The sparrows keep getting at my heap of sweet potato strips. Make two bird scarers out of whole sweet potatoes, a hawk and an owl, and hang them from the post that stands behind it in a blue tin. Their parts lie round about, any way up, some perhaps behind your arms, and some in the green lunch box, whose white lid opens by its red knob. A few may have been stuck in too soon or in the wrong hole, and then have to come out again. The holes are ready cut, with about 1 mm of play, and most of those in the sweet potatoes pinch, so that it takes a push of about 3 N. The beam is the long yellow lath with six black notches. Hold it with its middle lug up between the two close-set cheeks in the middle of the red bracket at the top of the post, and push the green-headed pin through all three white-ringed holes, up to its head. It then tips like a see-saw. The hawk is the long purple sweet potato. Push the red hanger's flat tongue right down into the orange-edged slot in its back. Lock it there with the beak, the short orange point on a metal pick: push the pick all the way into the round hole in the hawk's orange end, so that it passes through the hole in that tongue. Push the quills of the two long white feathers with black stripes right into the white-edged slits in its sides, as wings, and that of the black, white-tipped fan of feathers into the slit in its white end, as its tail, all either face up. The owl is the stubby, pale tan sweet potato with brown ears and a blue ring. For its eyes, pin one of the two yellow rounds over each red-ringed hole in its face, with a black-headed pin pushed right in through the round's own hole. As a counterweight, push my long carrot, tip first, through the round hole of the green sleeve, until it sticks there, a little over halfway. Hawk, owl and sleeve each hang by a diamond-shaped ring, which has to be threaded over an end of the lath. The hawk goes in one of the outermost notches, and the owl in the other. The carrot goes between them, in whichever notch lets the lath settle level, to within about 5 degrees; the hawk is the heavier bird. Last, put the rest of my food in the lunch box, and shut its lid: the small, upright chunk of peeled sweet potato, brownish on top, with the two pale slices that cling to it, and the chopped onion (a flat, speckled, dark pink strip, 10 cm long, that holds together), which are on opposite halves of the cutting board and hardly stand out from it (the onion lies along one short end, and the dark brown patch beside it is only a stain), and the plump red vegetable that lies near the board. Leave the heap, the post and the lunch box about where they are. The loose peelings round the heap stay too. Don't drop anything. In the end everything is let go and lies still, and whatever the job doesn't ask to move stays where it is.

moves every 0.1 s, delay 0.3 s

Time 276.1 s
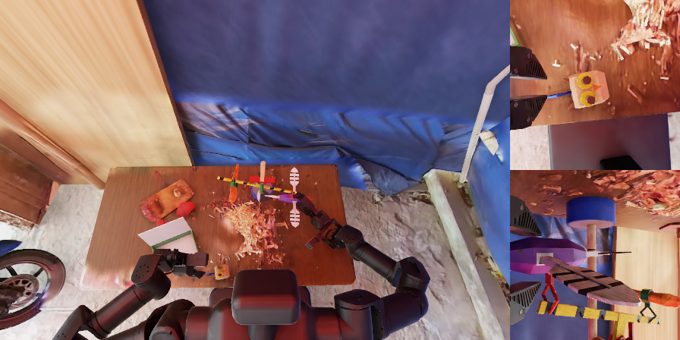C564 R546784364433499575502400500059e625731262 L444794283526597499497500400020e377717220

hold
hold
hold
hold
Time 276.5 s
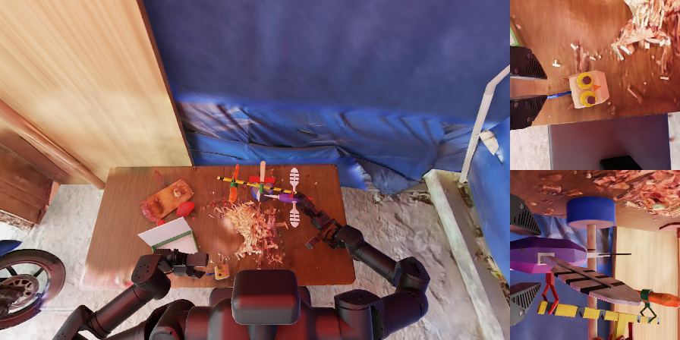C564 R546784364433499575502400500061e625731262 L444794283526597499497500400020e377717220

hold
L502501499500498500500
L504503498500495500500
L505504496500495500500
L505505495499495500500
L505505496499495500500
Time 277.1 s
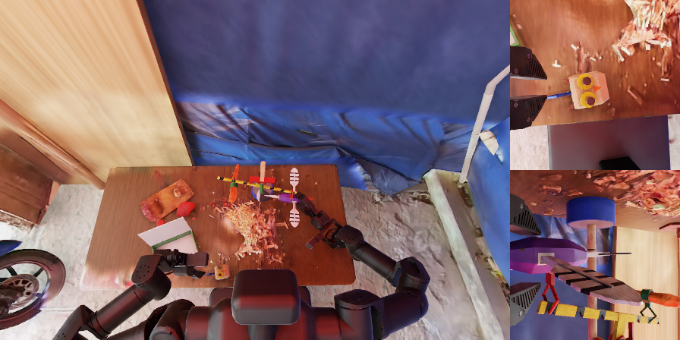C564 R546784364433499575502400500061e625731262 L445795283526597500499500400020e377717220

L506505496500495499500
L506505496500495499500e503505496
L505505495500495500500
L505505496500495500500
